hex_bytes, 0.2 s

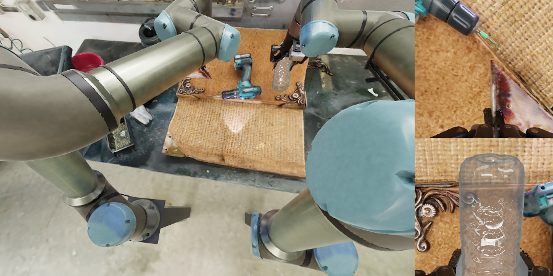R 279 533 533, 3 99 14, -98 1 18, 58. L -52 547 566, -5 99 10, -79 2 -61, 4. Camera 748, -5 92 38, 100 6 0

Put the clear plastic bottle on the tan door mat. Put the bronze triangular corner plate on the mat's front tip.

7F38028007FE7F97FDCCD8F08E49417DF844801FFF
